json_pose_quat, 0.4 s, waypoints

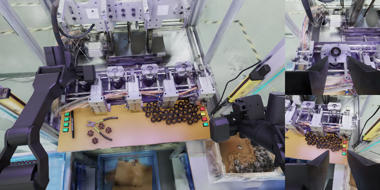R 320 -261 310, 64 9 -77, 13 -99 0, 29. L 593 251 206, 67 0 -75, 0 -100 0, 31. Camera 149 22 832, 45 -5 -89, -9 -100 1
{"right": {"position": [0.320, -0.261, 0.310], "rotation": [0.024, -0.938, -0.062, -0.340], "gripper": 0.029}, "left": {"position": [0.593, 0.251, 0.206], "rotation": [0.000, -0.934, 0.001, -0.356], "gripper": 0.031}}

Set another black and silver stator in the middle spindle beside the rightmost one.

{"right": {"position": [0.320, -0.261, 0.311], "rotation": [0.024, -0.938, -0.061, -0.340], "gripper": 0.031}, "left": {"position": [0.443, 0.246, 0.249], "rotation": [-0.010, -0.942, 0.041, -0.334]}}
